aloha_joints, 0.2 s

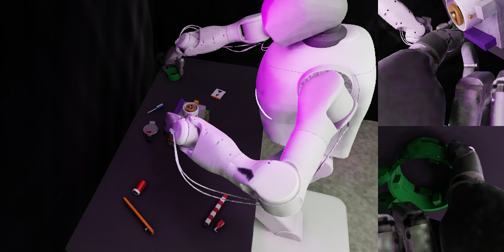R joints 67 -33 20 40 -125 25 -5, 599 -384 27, -8 -25 -97, -96 28 1, 73, tips -60 -51 202, -58 -141 201, -28 -77 98, -6 -78 91, 12 -85 82. L joints 58 -66 23 105 -55 14 -12, 423 110 198, -22 -80 -56, 92 2 -39, 5, tips -42 90 191, -42 101 190, -26 79 99, -6 81 93, 13 87 83. Camera 227 890 994, 16 -67 -72, -97 -22 0
[1.011, -1.145, 0.402, 1.838, -0.965, 0.240, -0.218, 0.05, -0.042, 0.090, 0.191, -0.042, 0.101, 0.190, -0.026, 0.079, 0.099, -0.006, 0.081, 0.093, 0.013, 0.087, 0.083, 1.170, -0.568, 0.349, 0.689, -2.188, 0.430, -0.087, 0.78, -0.060, -0.051, 0.202, -0.058, -0.141, 0.201, -0.028, -0.077, 0.098, -0.006, -0.078, 0.091, 0.012, -0.085, 0.082]

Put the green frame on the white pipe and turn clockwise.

[1.011, -1.145, 0.402, 1.838, -0.965, 0.240, -0.218, 0.05, -0.042, 0.089, 0.191, -0.042, 0.101, 0.190, -0.026, 0.079, 0.099, -0.006, 0.081, 0.093, 0.013, 0.087, 0.083, 1.172, -0.582, 0.353, 0.716, -2.185, 0.445, -0.093, 0.33, -0.060, -0.051, 0.202, -0.058, -0.141, 0.201, -0.028, -0.077, 0.098, -0.006, -0.078, 0.091, 0.012, -0.085, 0.082]
